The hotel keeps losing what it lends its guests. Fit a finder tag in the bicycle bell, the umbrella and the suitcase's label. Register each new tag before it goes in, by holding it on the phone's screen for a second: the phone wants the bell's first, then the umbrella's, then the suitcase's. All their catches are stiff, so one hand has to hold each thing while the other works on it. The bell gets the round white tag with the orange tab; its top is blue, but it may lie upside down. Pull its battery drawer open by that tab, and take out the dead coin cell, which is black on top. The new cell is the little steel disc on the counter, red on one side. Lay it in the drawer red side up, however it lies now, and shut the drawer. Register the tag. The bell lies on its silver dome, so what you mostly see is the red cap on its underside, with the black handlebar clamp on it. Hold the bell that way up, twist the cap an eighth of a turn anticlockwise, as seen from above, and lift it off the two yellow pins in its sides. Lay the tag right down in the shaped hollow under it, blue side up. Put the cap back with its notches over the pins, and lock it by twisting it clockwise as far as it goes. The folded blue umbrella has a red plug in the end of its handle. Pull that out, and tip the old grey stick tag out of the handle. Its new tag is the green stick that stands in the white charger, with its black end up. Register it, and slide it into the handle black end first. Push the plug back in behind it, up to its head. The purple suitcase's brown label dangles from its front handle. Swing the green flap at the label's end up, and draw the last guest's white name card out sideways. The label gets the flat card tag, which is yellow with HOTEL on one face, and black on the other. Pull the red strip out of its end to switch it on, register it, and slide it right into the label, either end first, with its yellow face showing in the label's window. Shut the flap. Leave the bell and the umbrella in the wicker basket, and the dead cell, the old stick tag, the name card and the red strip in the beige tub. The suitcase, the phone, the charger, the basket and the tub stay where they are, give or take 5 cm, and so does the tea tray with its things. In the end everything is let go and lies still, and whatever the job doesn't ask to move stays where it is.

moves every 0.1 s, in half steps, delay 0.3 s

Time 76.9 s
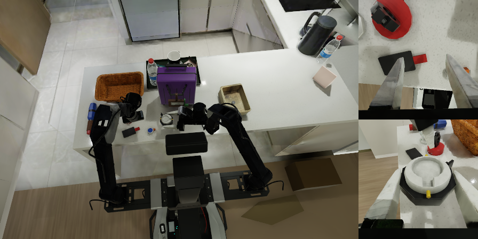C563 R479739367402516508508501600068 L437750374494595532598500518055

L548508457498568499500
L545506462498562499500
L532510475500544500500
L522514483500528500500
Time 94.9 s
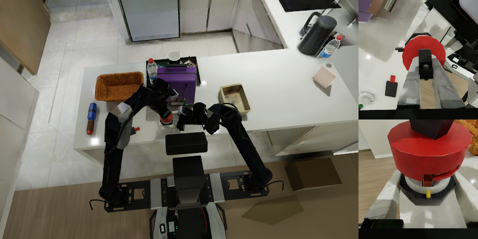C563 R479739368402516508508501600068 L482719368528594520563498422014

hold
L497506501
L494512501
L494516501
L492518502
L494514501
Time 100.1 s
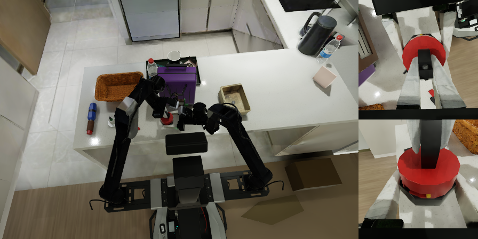C563 R479739368402516508509501600069 L482728369536593492482498402014

R527538498491504492500 L505474508509498494490
R547520497494502494500 L506476506508498495490
R566502497 L506462506506498494490
R575490500 L507454504506498494490
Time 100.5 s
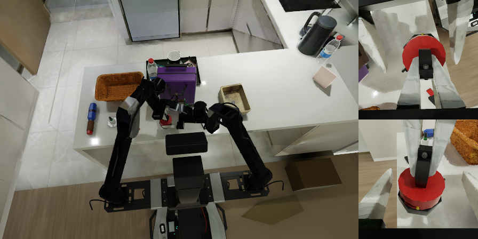C563 R479735368401513508507498600094 L481731367532594488481494402014

R562494499 L502442508519498488490
R544500497 L494434513532496483490
R523502498 L452450531533486493490
R509502496 L410476549528478504490
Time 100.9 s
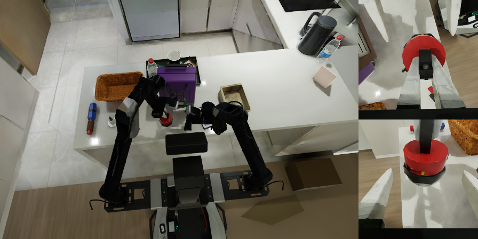C563 R490736367401514508508499600094 L482726368535593492481499402014

L382504570526470512490
L379510575524470511490
L381504572525470509490
L381496576530470509490
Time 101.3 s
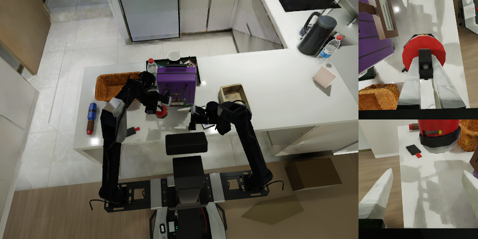C563 R494736367401515509509499600094 L472719375536592514490519402014

L378494577531470510490
L379496575530470512490
L380496578530470512490
L380496578530470512490
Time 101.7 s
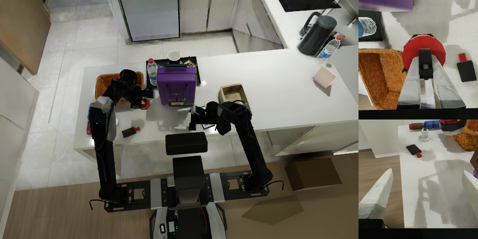C563 R494736367401515508508499600094 L449722389524591534507533406014

L379498579531470510490
L377500578530470512490
L378498577530470512490
L380494578530470512490
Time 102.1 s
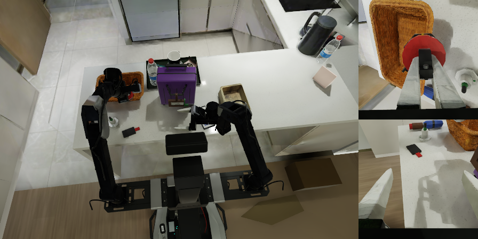C563 R494736367401515508508500600094 L426722403509585553522550416014

L402506566522476509490
L424520553515482507490
L458542533502490501490
L484556518492496497490
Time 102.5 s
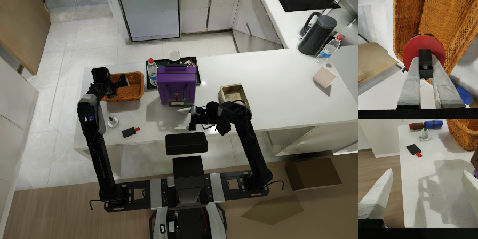C563 R494736367401515508508500600094 L404726416491576564531563429014

L496560510488498497490
L496560510487498499490
L497542512491500499490
L497524512498500499490
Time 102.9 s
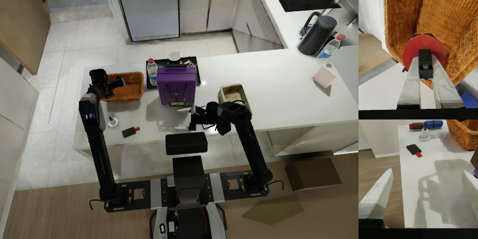C563 R494736367401515508508500600094 L396737419487579560535560428014

L497500512
L497496508
L498496506
L498496506
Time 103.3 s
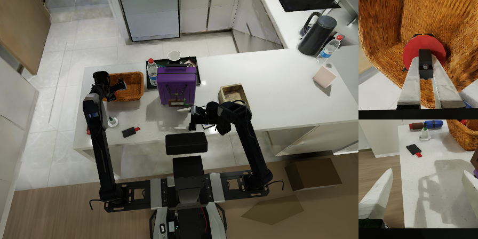C563 R494736367401515508508500600094 L396746420488583554536554424014

L498496506
L498496506
L498496503
L498496503
hold
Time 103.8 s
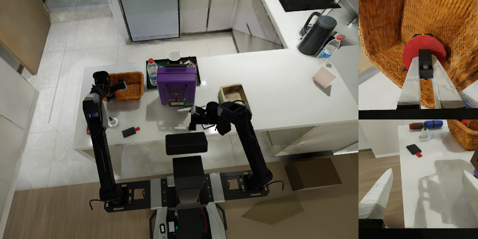C563 R494736367401515508508500600094 L396746420488583554536555425014

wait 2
L499498502500500500514
L500498500500500500514
L500498500500500500511
L502510494
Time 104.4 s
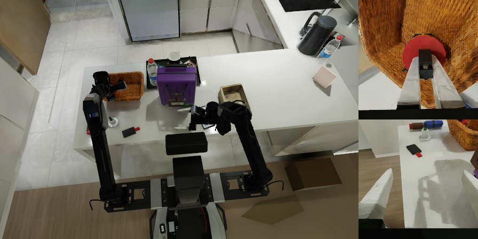C563 R494736367401515508508500600094 L396746421488583555536555425014

L502514494
L502510494
L500508496
L502482494502500501500
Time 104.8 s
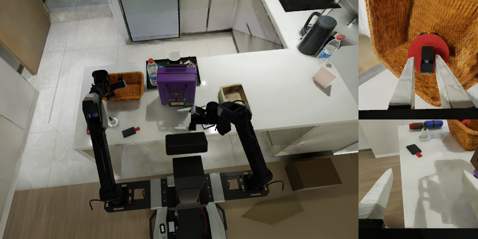C563 R494736367401515508508500600094 L396743422487581557536558427026

L504460490508500503500
L507426488517500503500
L508396491523500505500
L506392480524500499500
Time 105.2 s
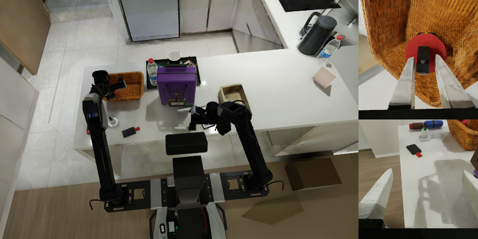C563 R494736367401515508508500600094 L396744421488581557536557426026

L500400469524500492500
L489466427514498464505
L478524393504494438505
L468566368494494427506
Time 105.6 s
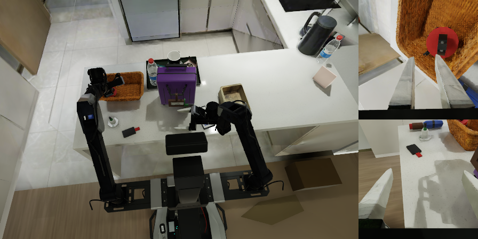C563 R494736367401515508508500600094 L398726418488573568535567435026

L471582363492496426500
L474580365493494425500
L473578367493494425500
L476568381493494432500
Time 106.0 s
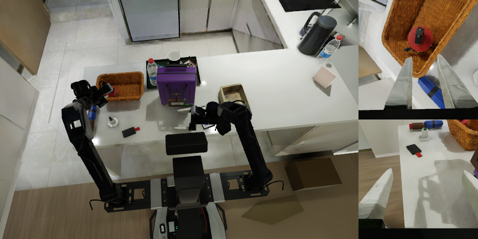C563 R494736367401515508508500600094 L396728400518568571561550438032

L478564393492494438500
L487546430495496459500
L495532464496496476500
L508518495498500492500
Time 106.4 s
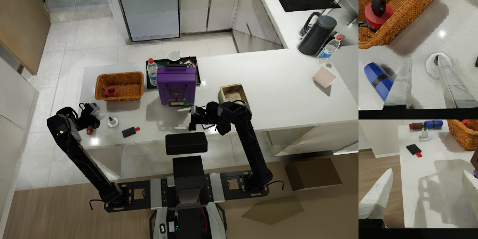C563 R494736367401515508508500600094 L392741377548553570577513438033

L512510510
L511504509
L508504503
hold
